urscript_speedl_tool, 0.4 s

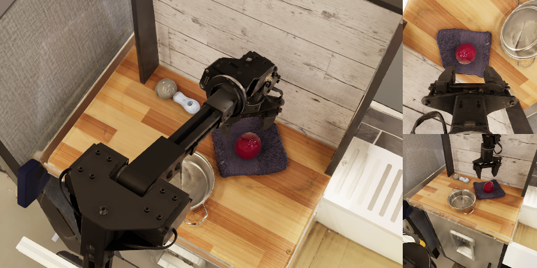R 62 751 392, -2 99 10, -99 0 -17, 46. Camera 832, 0 90 44, 100 0 0

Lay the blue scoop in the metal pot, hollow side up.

speedl(in_tool([-0.019, 0.075, -0.027, -0.30, -0.47, -0.38]), a=5)
rq_move(25)
